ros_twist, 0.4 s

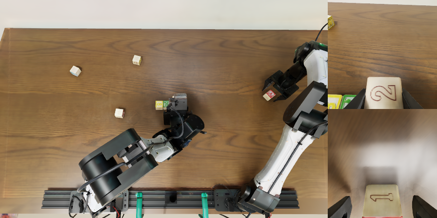R 409 -426 21, -15 18 -97, -80 -59 1, 60. L 355 -23 70, 92 2 -38, 3 -100 3, 30. Camera 68 33 790, 34 -1 -94, 0 -100 1

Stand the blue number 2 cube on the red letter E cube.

right_twist: {linear: {x: 0.000, y: 0.000, z: -0.001}, angular: {x: 0.00, y: 0.00, z: 0.00}}
right_gripper: {position: 0.060}
left_twist: {linear: {x: -0.002, y: 0.002, z: -0.004}, angular: {x: 0.01, y: 0.00, z: 0.00}}
left_gripper: {position: 0.018}
